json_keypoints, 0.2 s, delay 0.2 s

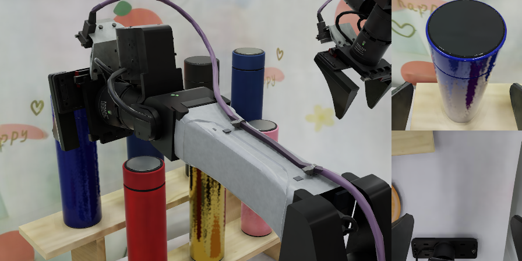R 278 -275 306, 45 -1 -89, 0 -100 1, 87. L 358 238 359, 98 8 -16, 8 -100 1, 87. Camera -326 531 631, 76 -54 -36, -58 -81 0
{"right": {"points": [224.2, -274.1, 413.0, 278.3, -221.3, 305.5, 278.3, -328.3, 306.2]}, "left": {"points": [240.2, 228.0, 378.0, 362.8, 184.4, 359.6, 353.8, 291.0, 358.0]}}

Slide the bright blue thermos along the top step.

{"left": {"points": [292.5, 229.4, 366.0, 412.5, 186.5, 335.0, 403.5, 291.8, 334.5]}}
